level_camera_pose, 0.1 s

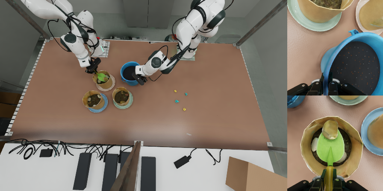R -429 857 507, 4 100 -8, -48 -5 -88, 17. L -38 882 456, -37 92 15, -67 -37 64, 11. Camera 1047, 1 95 31, 100 -1 0
R393714377504600492452495412017 L491720364463592515433463564011

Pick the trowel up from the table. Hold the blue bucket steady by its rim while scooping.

R393716376498600503448501414000 L492722364464592516433463565000
